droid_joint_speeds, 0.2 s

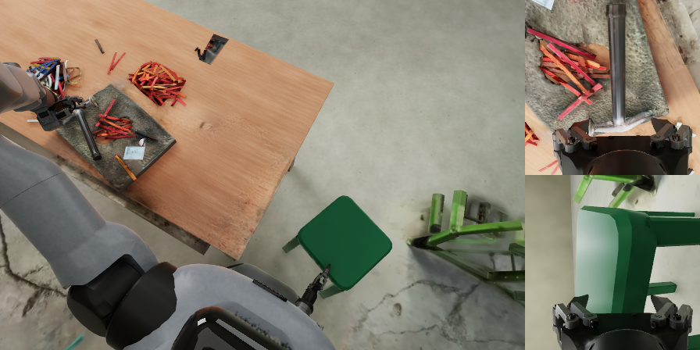R joints -71 78 -23 44 147 25 -55, 300 -175 425, 90 -13 -41, -40 6 -91, 89. L joints 94 37 22 -76 9 -19 -9, 279 823 849, 22 35 -91, -85 53 0, 89. Camera 103 7 1697, 32 18 -93, 48 -88 0

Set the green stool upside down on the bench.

[0.12, 0.06, 0.01, -0.18, 0.01, -0.08, 0.03, 0.00, 0.00, 0.00, 0.00, 0.00, 0.00, 0.00, 0.00, 0.00]
